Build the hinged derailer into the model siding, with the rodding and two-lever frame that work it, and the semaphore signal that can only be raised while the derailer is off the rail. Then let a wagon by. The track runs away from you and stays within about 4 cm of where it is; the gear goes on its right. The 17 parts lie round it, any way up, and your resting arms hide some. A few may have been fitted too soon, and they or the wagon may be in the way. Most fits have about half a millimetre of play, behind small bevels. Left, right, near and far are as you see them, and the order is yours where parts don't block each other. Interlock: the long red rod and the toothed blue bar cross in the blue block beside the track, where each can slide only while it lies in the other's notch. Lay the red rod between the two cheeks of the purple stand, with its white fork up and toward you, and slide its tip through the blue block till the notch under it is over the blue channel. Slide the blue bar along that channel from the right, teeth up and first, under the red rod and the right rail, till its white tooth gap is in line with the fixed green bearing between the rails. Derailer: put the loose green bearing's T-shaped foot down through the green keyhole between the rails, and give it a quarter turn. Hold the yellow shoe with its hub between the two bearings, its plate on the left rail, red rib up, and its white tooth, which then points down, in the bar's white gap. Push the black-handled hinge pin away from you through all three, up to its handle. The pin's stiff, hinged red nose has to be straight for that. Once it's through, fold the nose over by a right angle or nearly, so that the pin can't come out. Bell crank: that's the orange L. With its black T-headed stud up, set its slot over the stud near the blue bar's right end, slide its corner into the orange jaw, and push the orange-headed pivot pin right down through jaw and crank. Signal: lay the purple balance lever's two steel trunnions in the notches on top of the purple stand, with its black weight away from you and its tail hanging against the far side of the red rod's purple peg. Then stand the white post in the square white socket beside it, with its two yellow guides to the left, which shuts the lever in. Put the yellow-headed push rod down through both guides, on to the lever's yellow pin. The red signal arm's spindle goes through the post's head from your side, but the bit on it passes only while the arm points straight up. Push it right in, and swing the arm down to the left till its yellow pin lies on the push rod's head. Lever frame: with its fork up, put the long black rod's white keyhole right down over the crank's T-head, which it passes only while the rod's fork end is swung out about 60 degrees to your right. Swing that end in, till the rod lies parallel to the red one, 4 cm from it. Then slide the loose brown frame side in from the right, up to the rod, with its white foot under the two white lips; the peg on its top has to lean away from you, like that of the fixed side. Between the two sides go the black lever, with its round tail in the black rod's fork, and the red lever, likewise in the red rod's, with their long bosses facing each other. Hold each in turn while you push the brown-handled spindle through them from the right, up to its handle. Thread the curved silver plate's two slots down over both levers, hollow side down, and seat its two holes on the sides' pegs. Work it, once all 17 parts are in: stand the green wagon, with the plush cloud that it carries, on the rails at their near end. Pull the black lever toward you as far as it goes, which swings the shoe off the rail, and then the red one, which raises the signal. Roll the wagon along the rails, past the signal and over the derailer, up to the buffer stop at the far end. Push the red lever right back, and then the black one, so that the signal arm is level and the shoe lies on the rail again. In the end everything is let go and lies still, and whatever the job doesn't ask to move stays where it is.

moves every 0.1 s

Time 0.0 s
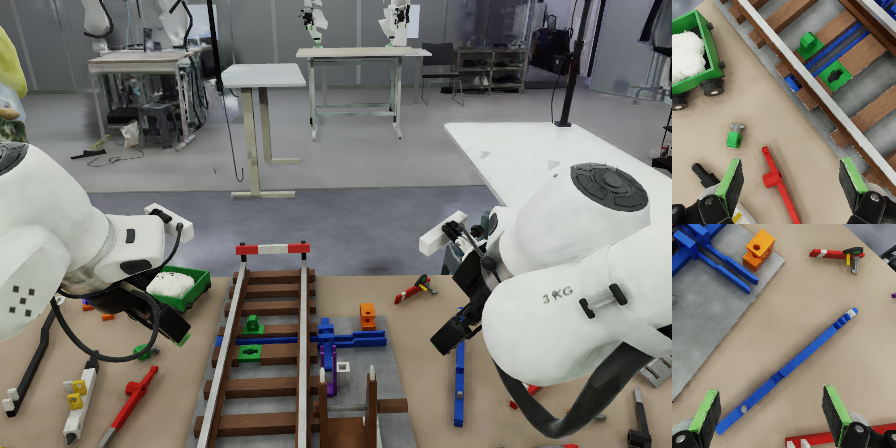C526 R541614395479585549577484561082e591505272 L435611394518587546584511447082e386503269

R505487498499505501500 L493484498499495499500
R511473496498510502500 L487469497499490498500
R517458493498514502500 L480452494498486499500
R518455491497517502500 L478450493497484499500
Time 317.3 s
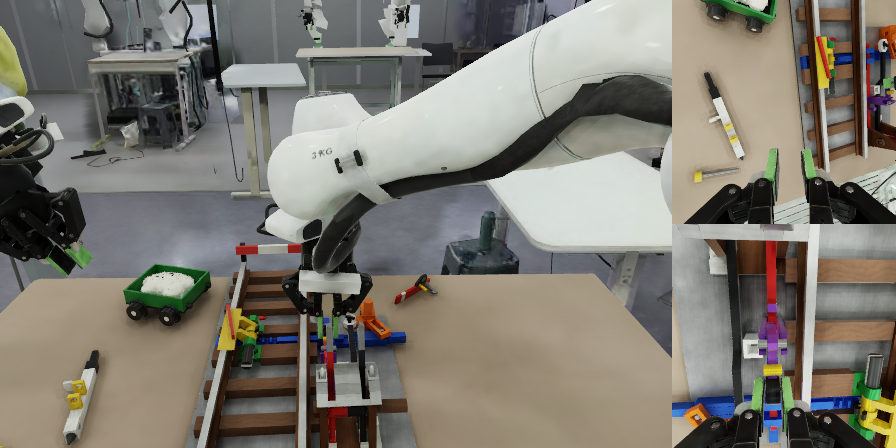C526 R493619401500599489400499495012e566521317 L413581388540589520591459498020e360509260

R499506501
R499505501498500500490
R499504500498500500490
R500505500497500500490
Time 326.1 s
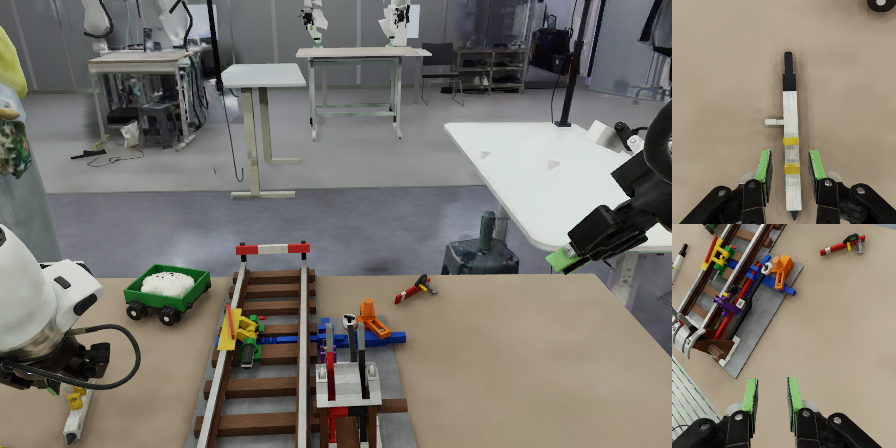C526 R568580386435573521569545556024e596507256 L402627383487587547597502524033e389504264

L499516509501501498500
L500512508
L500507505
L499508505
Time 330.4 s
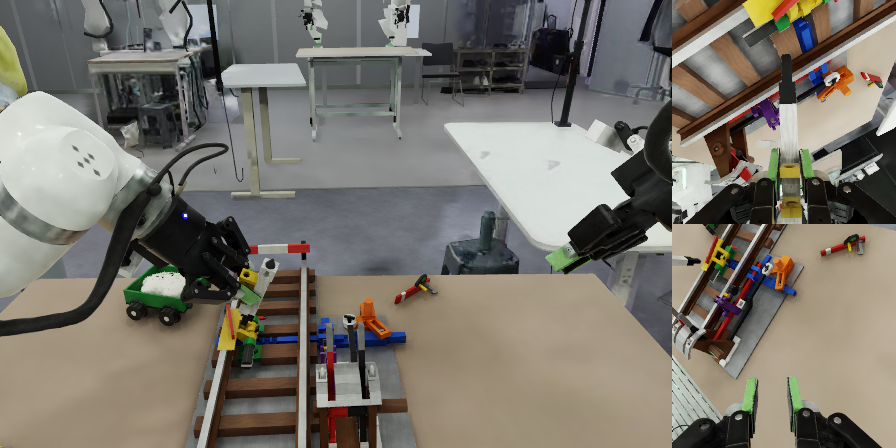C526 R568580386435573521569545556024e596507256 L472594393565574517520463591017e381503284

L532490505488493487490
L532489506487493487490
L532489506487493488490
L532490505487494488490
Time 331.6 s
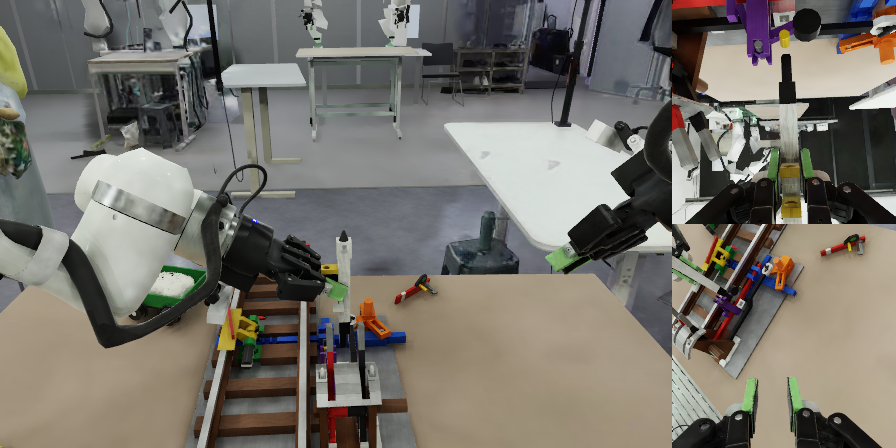C526 R568580386435573521569545556024e596507256 L500595395586550505494499600016e401506297

L498510501
L498510502
L499512502
L499510501
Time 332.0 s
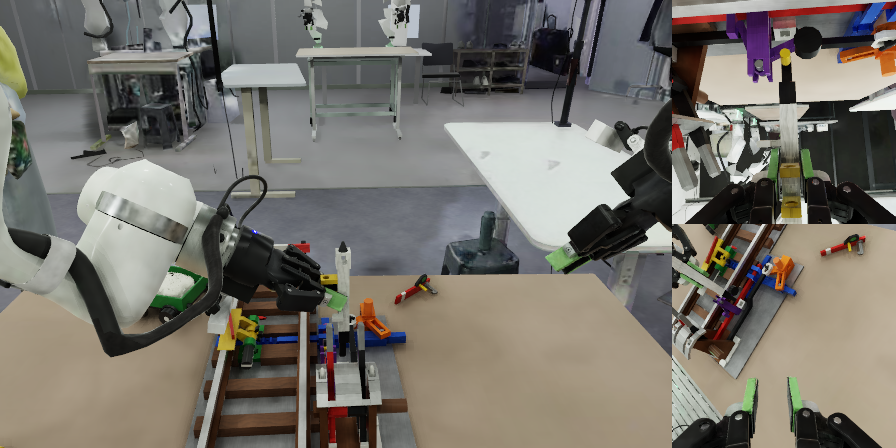C526 R568580386435573521569545556024e596507256 L500599395586550505494499600016e403507298

L499508501
L499508501
L499509501
L499507502
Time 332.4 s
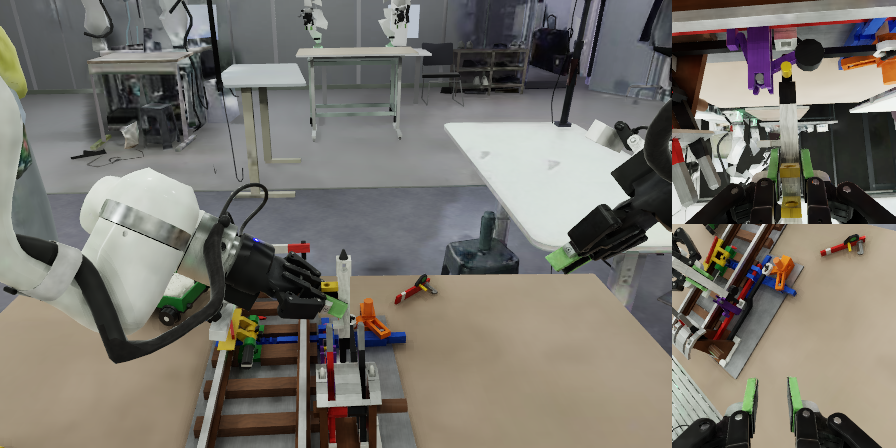C526 R568580386435573521569545556024e596507256 L500601395586550505494499600016e404508299

L499503502
L499502501
L499501501
L499502501
L498502502
L498502501
L499501501
L499501501
L499501501
L498501502
L498501501
L499501501
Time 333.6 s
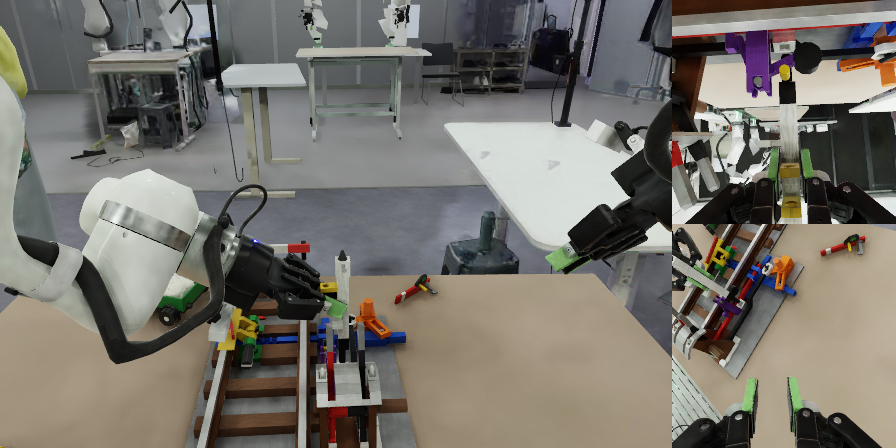C526 R568580386435573521569545556024e596507256 L500602396586550505494499600016e404508299

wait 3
L499504501
L500506500499500501490
L501507500
L501505500
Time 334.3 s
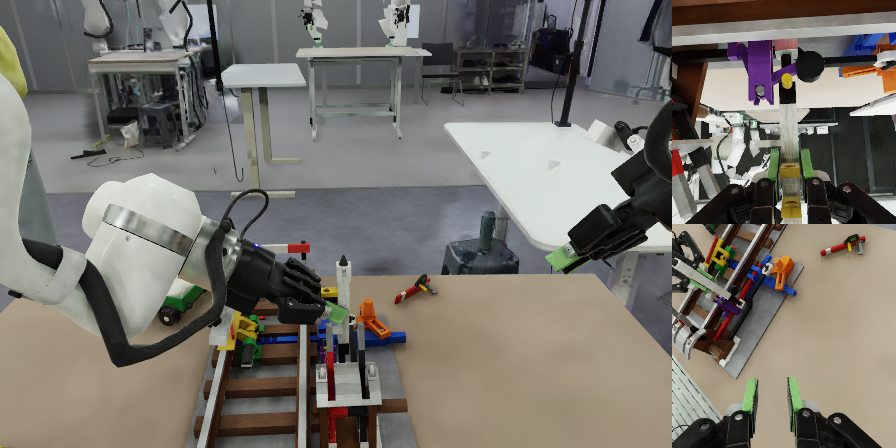C526 R568580386435573521569545556024e596507256 L500604395586551505494500600016e405508299

L500505501
L499505501
L500505500
L499505500
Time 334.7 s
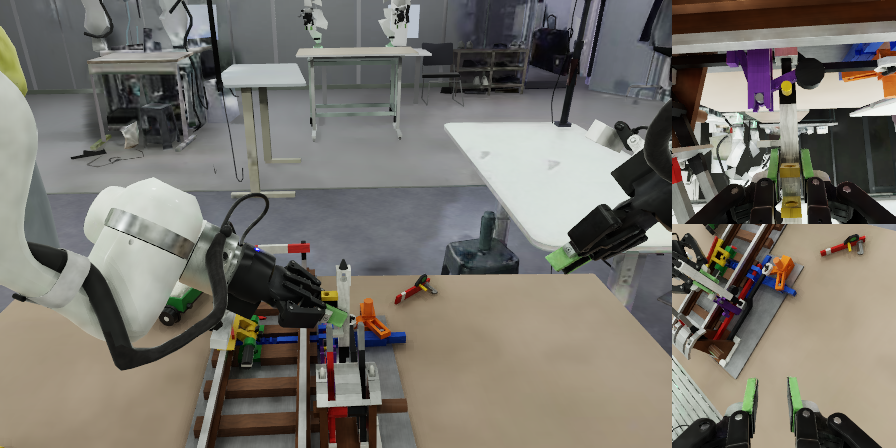C526 R568580386435573521569545556024e596507256 L500606395586551505494500600016e406509300

L499504500
L499502500
hold
hold
L500504500
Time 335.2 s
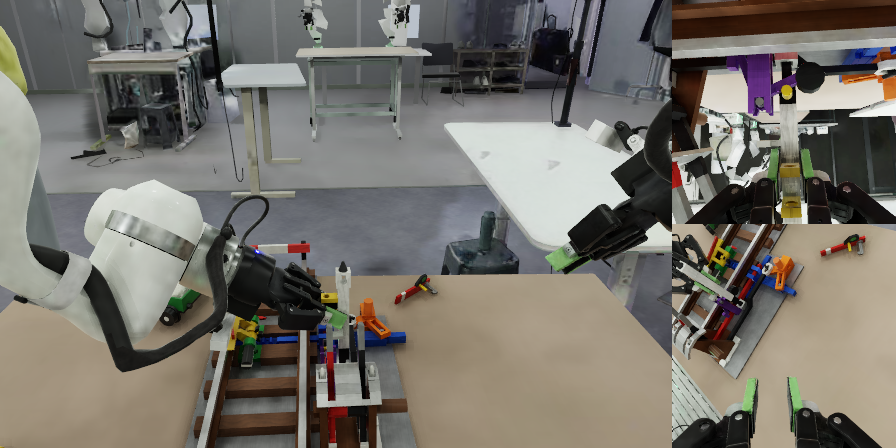C526 R568580386435573521569545556024e596507256 L500606395586551505494500600016e407509300

L500508500
L500510500
L500508500
L500504500
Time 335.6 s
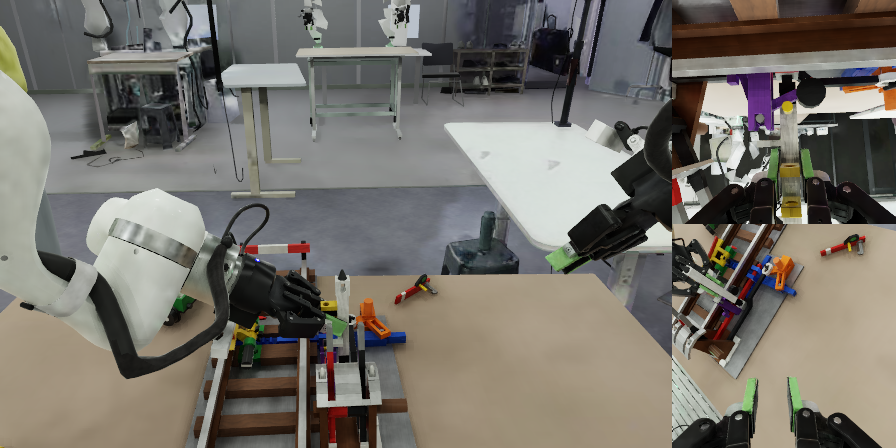C526 R568580386435573521569545556024e596507256 L499610395586551505494500600016e408509301

L500504500
L500506500
L500506500
L500503500
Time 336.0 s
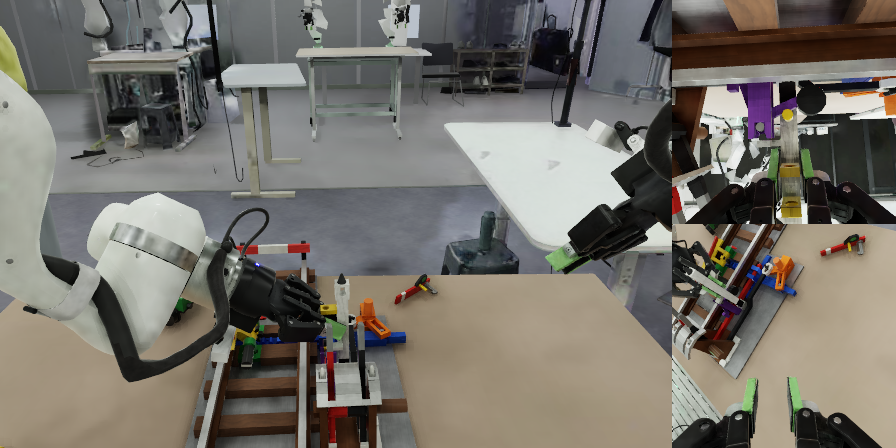C526 R568580386435573521569545556024e596507256 L499611395586550505494500600016e409510302

hold
hold
hold
L500501500500500500514
L500501500500500500512
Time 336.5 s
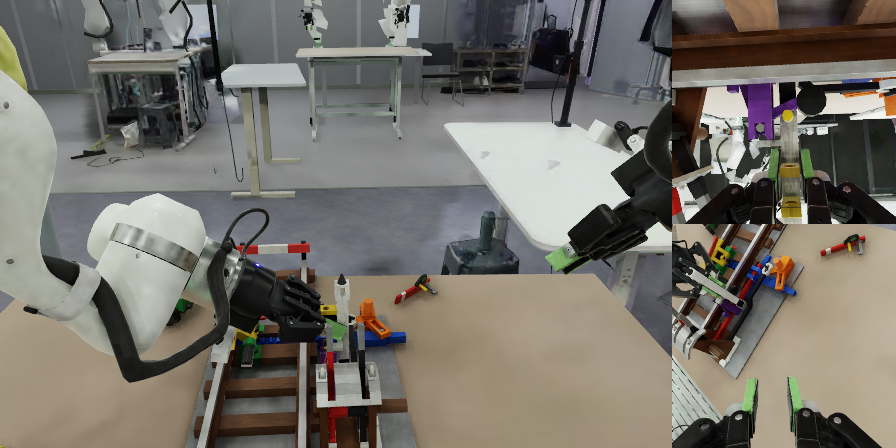C526 R568580386435573521569545556024e596507256 L499611395586551505494500600019e409510302

L500501500500500500512
L501500500500500500506
L493494500
L485490500
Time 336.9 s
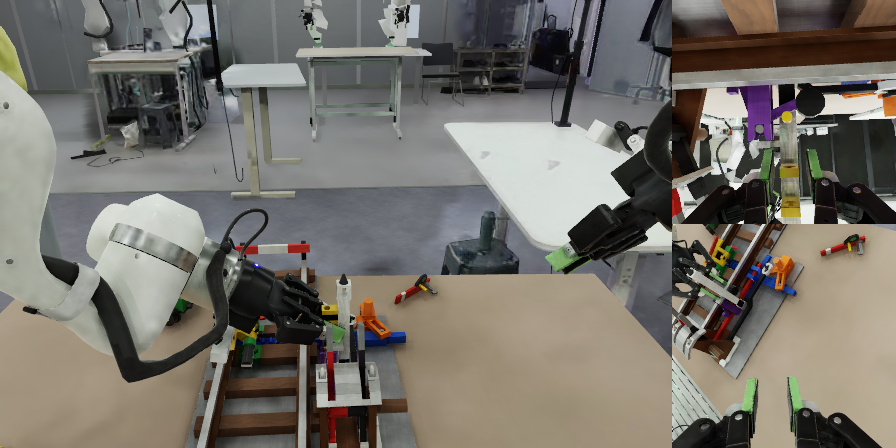C526 R568580386435573521569545556024e596507256 L498611396586551505494500600029e408510302

L479487498
L480488496
L490494497
L497498498
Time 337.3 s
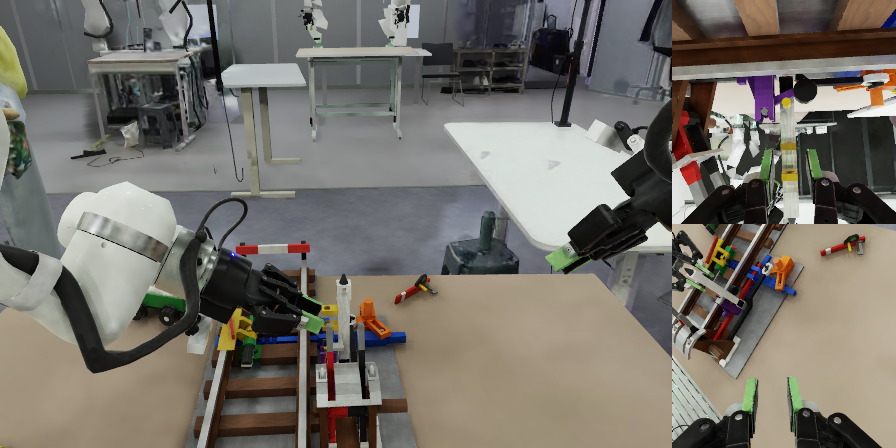C526 R568580386435573521569545556024e596507256 L492607395586550505494500600029e403508299

hold
hold
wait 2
L500486500500500500505
L500473500500500500505
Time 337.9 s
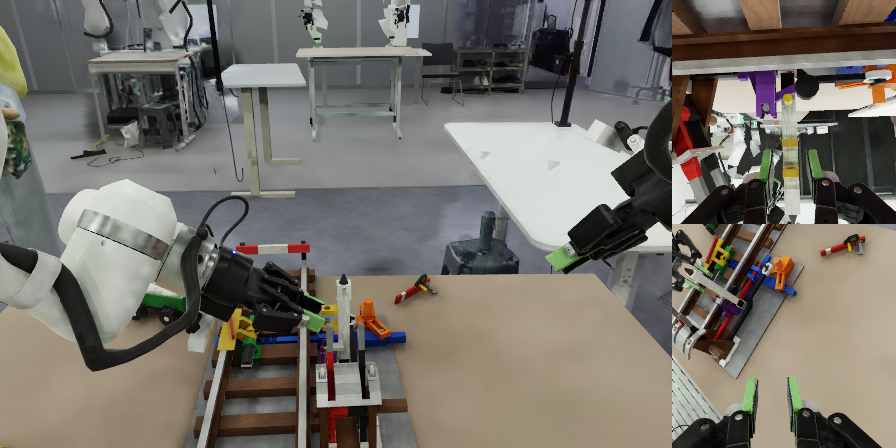C526 R568580386435573521569545556024e596507256 L492604395586550505494500600032e401507298

L491468497500501501500
L482476494500501502500
L472494491500501503500
L468504490
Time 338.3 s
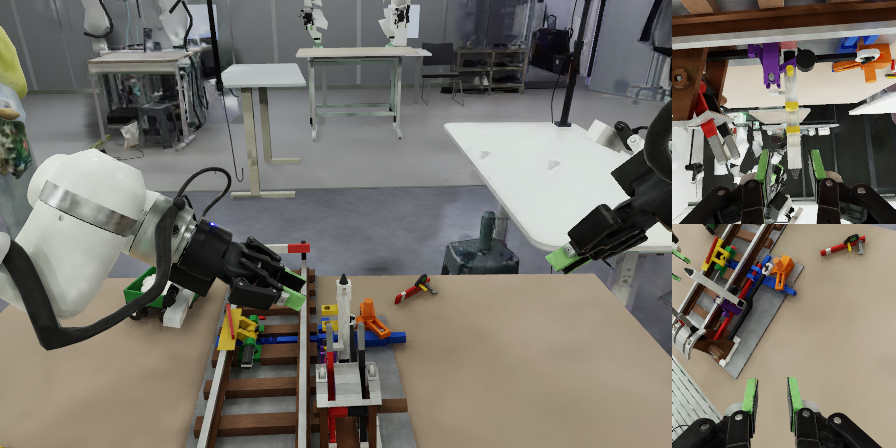C526 R568580386435573521569545556024e596507256 L484596393585553504495500600034e392505293

L466512489500501503500
L467509489501501503500
L468507489500501503500
L468508489500501502500
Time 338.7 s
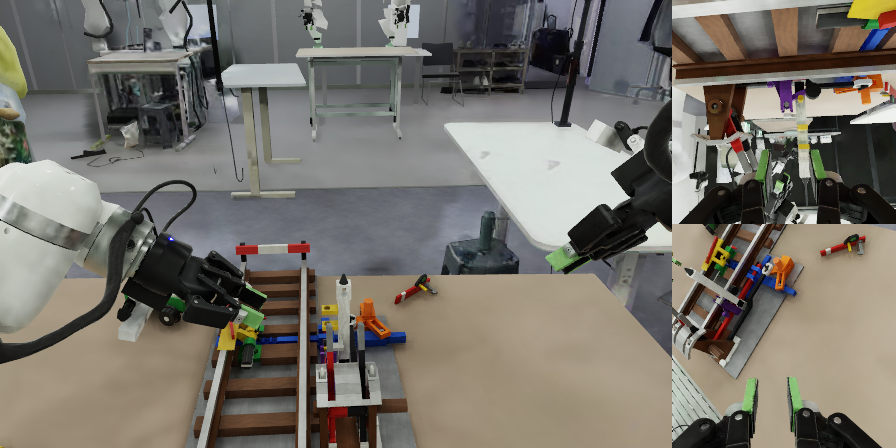C526 R568580386435573521569545556024e596507256 L470601389583556504496499600034e385504289

L467509489500502502500
L468508489500502502500
L467508489500501503500
L468508489501501503500
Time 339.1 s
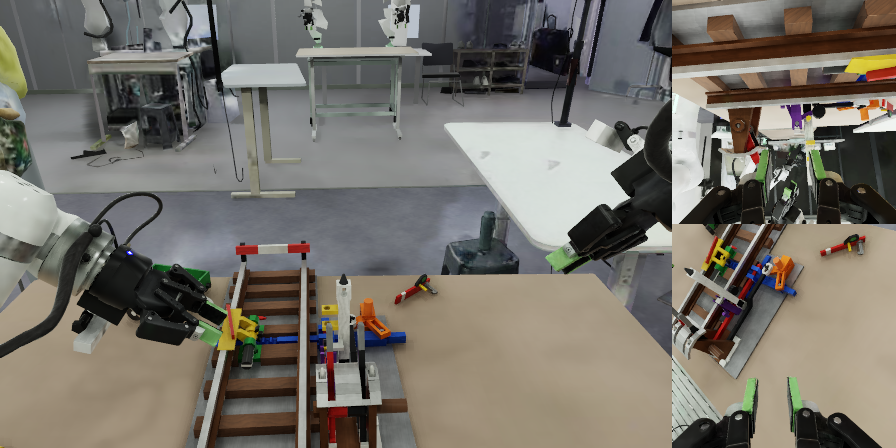C526 R568580386435573521569545556024e596507256 L456605385580560502498499600034e380504285

L467509489501501502500
L467508489500502502500
L467509489500502502500
L468508490500502503500
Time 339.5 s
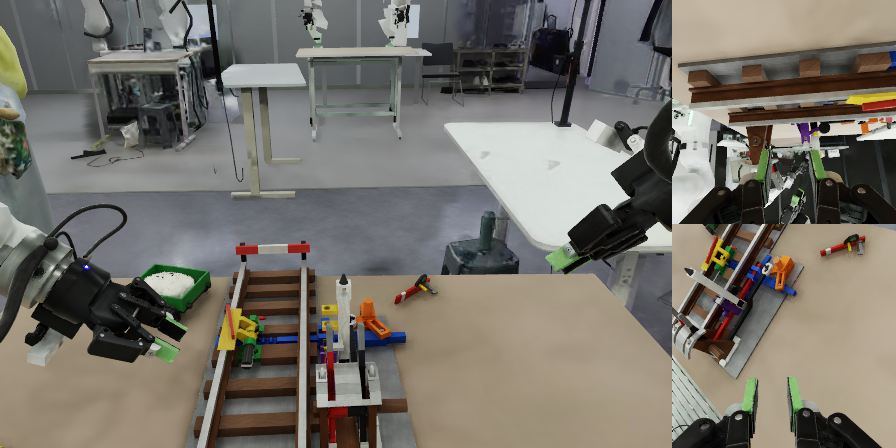C526 R568580386435573521569545556024e596507256 L442609381578563501500498600034e375504281

L468509489
L468508489500501502500
L468508489501501503500
L468508489501502503500
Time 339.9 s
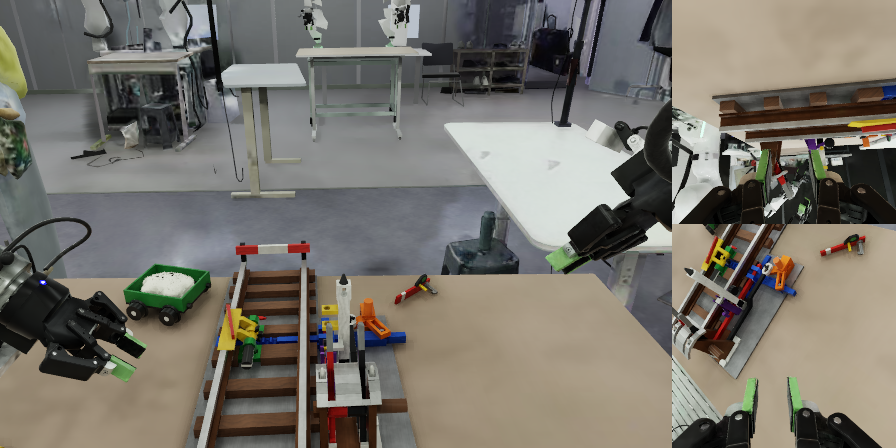C526 R568580386435573521569545556024e596507256 L429613377575566501501498600034e372504277

L468508489500502502500
L467509489500502502500
L468508490500501503500
L469508490500501502500
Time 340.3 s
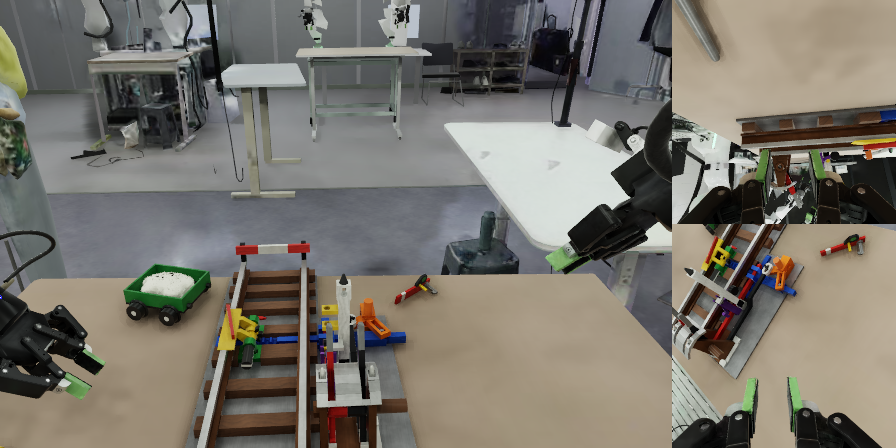C526 R568580386435573521569545556024e596507256 L415616373573569499503498600034e370505274

L468508489500502502500
L468509489500502502500
L468509490500501503500
L468509490500501502500
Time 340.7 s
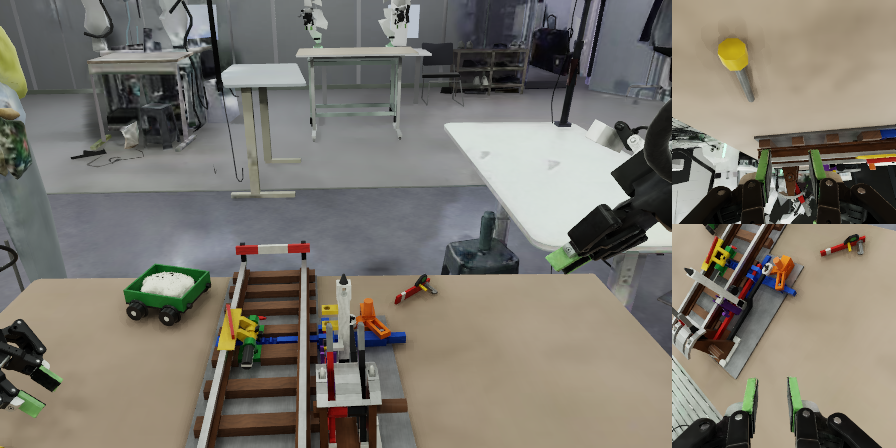C526 R568580386435573521569545556024e596507256 L401620369570571499504498600034e369505273

L468509490500502502500
L468509490500502502500
L481505495
L485504495500501501500
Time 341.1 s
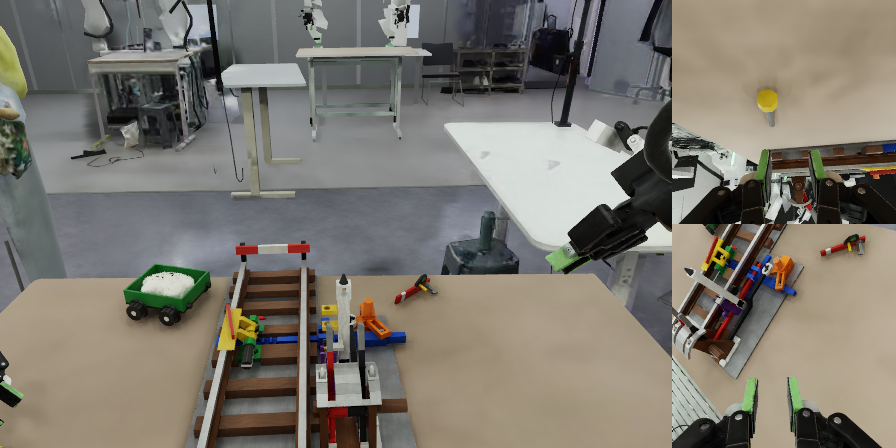C526 R568580386435573521569545556024e596507256 L391623366568573497506498600034e369505273

L483505495500501502500
L479505494
L488502496
L492502497500501501500
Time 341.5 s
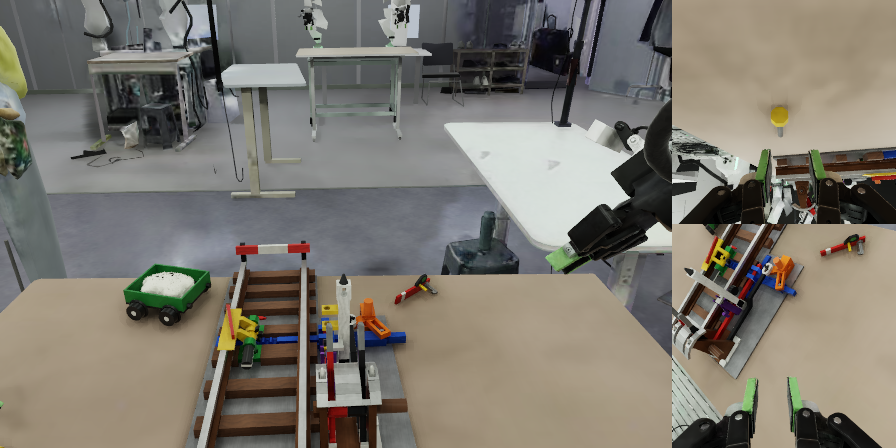C526 R568580386435573521569545556024e596507256 L385625364567574497506498600034e370505274

L491503497
L490503497
L491502497
L493502498500501501500
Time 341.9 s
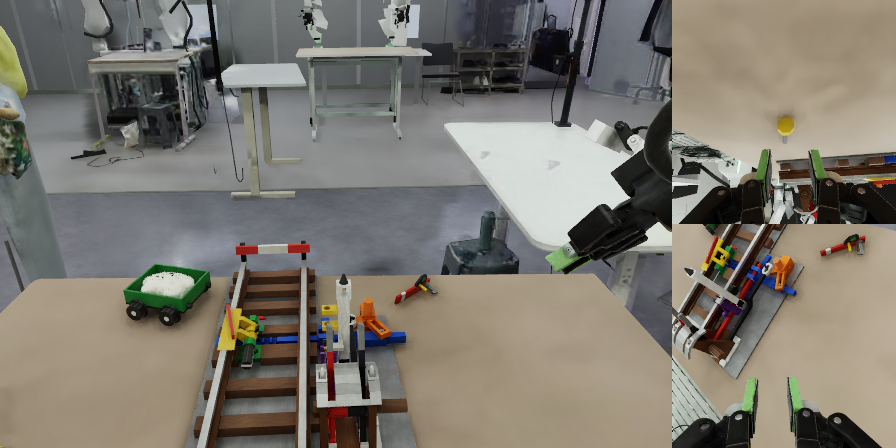C526 R568580386435573521569545556024e596507256 L381626363566575497507498600034e370505274

L493501498
L493502498
L494502498
L497501499
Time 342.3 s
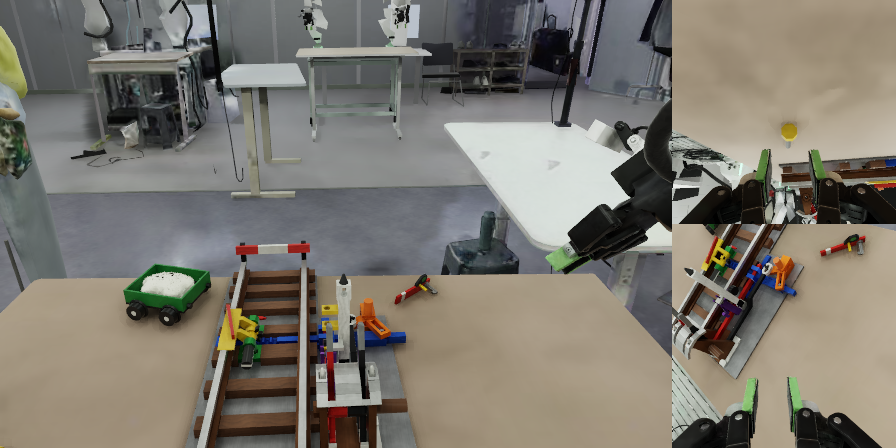C526 R568580386435573521569545556024e596507256 L379627362565576497507498600034e370505275

hold
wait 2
L506506500499503500500
L510512499498504500500
L510513501498503500500
